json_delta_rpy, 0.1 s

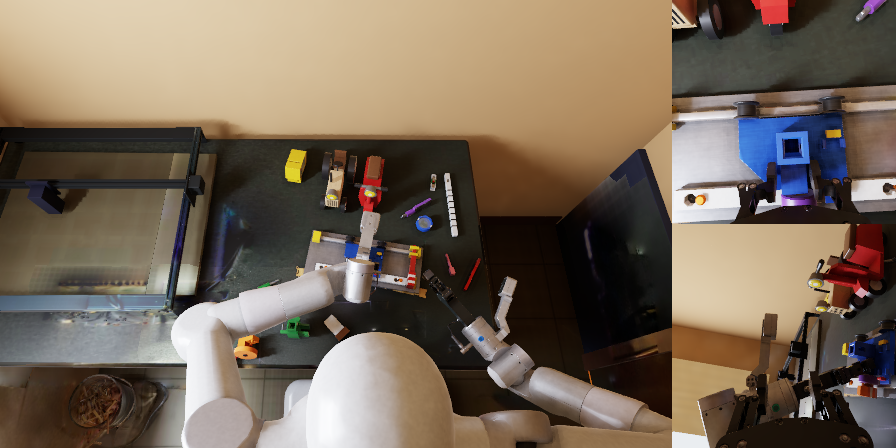R 358 -167 196, 78 63 7, 20 -14 -97, 39. L 449 -18 51, 48 -9 -87, -18 -98 0, 32. Camera 36 52 1191, 42 0 -91, 0 -100 0

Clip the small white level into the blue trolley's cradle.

{"right": {"grip": 0.53}, "left": {"position": {"x": 1.3, "y": -0.1, "z": 1.2}, "rotation": {"roll": 0.0, "pitch": -0.2, "yaw": 0.0}, "grip": 0.56}}
